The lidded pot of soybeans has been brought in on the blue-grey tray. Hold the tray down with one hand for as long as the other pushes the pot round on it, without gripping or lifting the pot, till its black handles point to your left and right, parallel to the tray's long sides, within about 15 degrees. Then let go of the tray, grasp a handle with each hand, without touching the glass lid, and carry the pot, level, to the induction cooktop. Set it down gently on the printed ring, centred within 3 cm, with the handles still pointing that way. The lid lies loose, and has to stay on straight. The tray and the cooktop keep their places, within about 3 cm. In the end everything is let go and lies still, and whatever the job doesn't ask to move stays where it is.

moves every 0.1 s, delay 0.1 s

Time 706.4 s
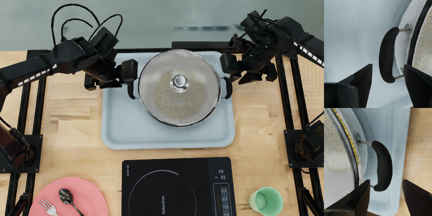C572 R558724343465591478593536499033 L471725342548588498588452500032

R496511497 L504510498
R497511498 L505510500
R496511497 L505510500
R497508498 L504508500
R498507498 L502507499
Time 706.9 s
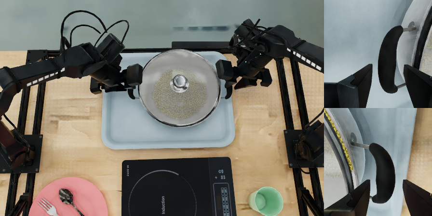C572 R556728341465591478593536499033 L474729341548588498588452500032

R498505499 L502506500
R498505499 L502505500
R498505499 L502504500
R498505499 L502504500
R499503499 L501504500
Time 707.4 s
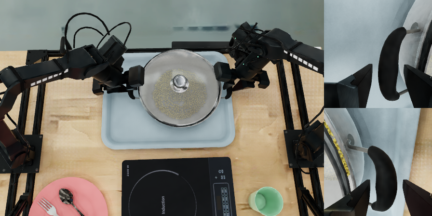C572 R555731341465591478593536499033 L475731341548588498588452500032

R500502499500499500483 L501502500500499500484
R499500500500499500483 L500501500500500500484
R499500500500500500474 L500500500500500500474
R500500500500500500480 L500501500500500500481
R501500500500500500481 L500501500500500500482
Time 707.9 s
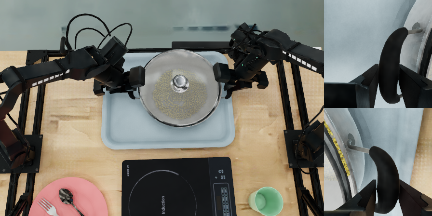C572 R555731341465591478593536500020 L475732341548588498588452501019

R500500500500500500481 L500500500500500500482
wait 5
R500495500 L500494500
R500489500 L500488500
R499480498 L500480498
R498475496 L499475495
R498467491 L498467491
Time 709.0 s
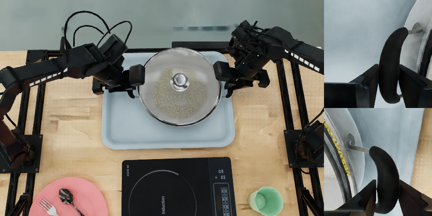C572 R555727340465591478593536500020 L475727340547588498588453501019

R497460489 L499460488
R495463477 L496463477
R493470467 L493470467
R493484462 L493483462
R493493463 L494492463
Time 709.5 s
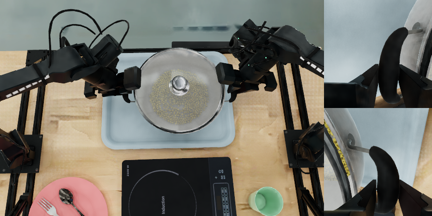C572 R553710327465591478593536500020 L473711327547588498588453501019

R493498464 L493498464
R495498477 L495498477
R495499476 L496498477
R494498470 L494498471
R493498463 L493498463
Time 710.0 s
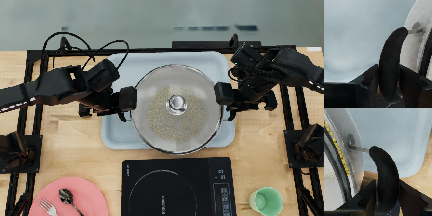C572 R550710312465591479593536500020 L471711312547588499588453500019

R495498476 L495498476
R496499477 L495498477
R495499470 L494498471
R494499463 L493499463
R495499476 L495499476
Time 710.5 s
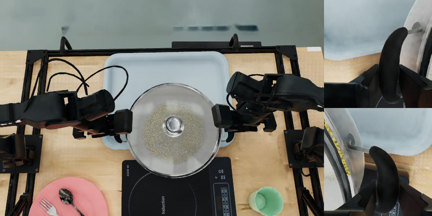C572 R548710298465591479593536500020 L469711298547588499588453500019

R495499477 L495498477
R495499470 L494498470
R494499463 L493498463
R496499475 L495499476
R496498477 L495498477
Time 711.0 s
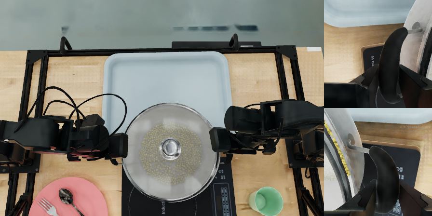C572 R546710282465591479593536500020 L466711282547588499588453500019

R494498471 L494498471
R493498463 L492498463
R495498475 L495498476
R496499476 L495498476
R495499470 L494499470
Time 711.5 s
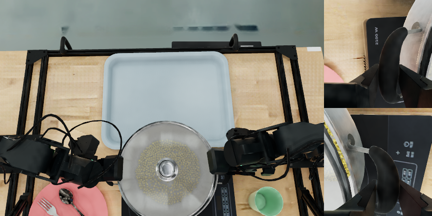C572 R543710270464592481593536501020 L464710269548588501588452499019

R494499463 L493499462
R496498475 L495498476
R496499476 L495499477
R495501473 L495501474
R495501473 L495502473
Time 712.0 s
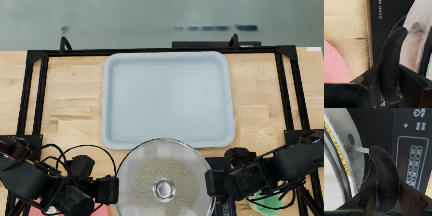C572 R541711256464592481593537501020 L462711256548588501588452499019

R498506482 L497506482
R499510489 L498510489
R500512492 L498512493
R500507495 L498507495
R500506497 L499506497
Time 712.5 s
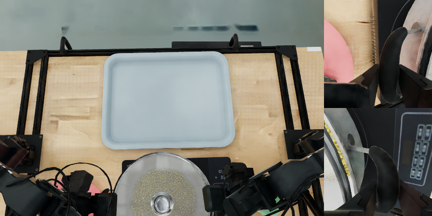C572 R540715249464591481593536501020 L461715249548588501588452499019

R501506498 L499506499
R501507499 L499506499
R501503499 L500503499
R501502498 L499503499
R501503499 L499503499
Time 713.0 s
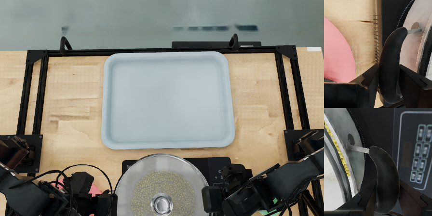C572 R540718249464591481593537500020 L461718248548588501588452499019

R501504499 L499505500
R501504499 L499505500
R501503499 L499504500
R502502499
R502502500
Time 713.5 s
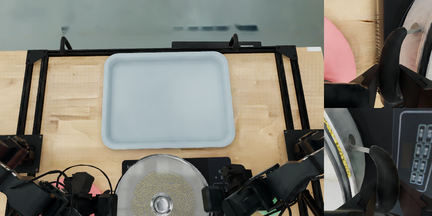C572 R540719249463591481593537500020 L461719248549587501587451500019

R502502499
R502502500
R502502500
R501502499
R501502499
R502501500
R502501500
R501502499
R501502499
R502501500
R502501500
R501501500500499499514 L500500500500499500514
R500500500500499499512 L499500500500499500513
R500500500500499499510 L499500500500500500511
R499498500
R502489503 L497491500
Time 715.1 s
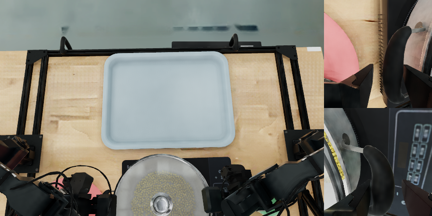C572 R541720248466592480594535501031 L460720248548588501588452500031

R506481507 L491484500
R507475510 L489478500
R508475510 L488477501
R510469514 L487471501
R512464517 L485466500
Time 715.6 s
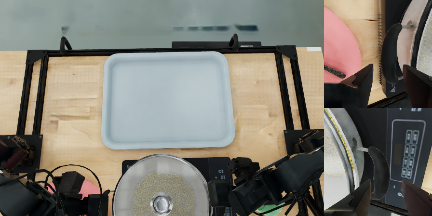C572 R544711253466592481594535501031 L455711248548588501588452499031

R511466516 L487468500
R509472514 L488474501
R505484508 L494485501
R502493503 L498494500
R499498500
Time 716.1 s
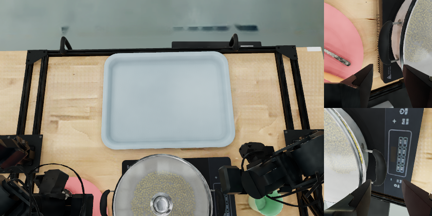C572 R548699259466592480594535501031 L450699248548588501588452500031

R499498500
R499498500
R499498500
hold
hold
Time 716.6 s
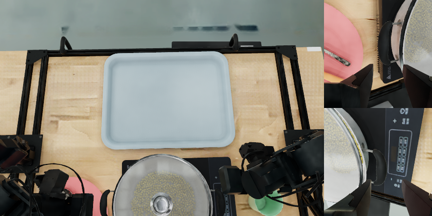C572 R548699259466592480594535501031 L450699248548588501588452500031

hold
hold
hold
hold
hold
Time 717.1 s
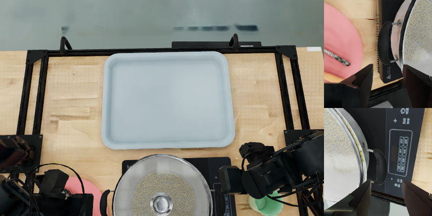C572 R548698259465592480593536501031 L450699248548588501588452500031

hold
hold
hold
hold
hold
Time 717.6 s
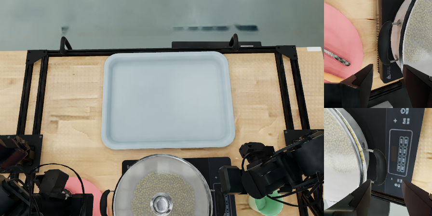C572 R548698259465592480593536501031 L450699248548588501588452500031

done
